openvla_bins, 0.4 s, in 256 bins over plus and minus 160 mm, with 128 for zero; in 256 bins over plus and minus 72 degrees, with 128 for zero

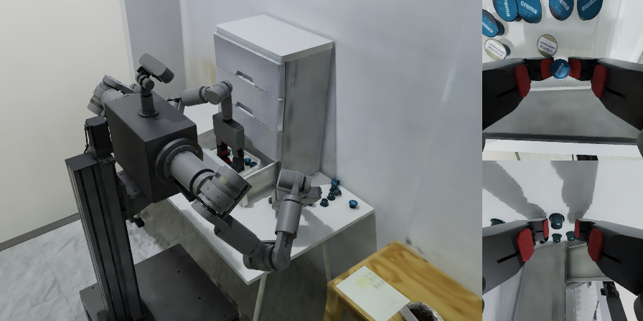R 200 193 1997, -6 25 97, -100 4 -7, 71. L -46 48 2189, 5 79 61, 58 47 -67, 4. Camera 1316, 0 -83 -56

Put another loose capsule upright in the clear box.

128 129 130 128 128 128 62 138 121 138 128 129 129 1
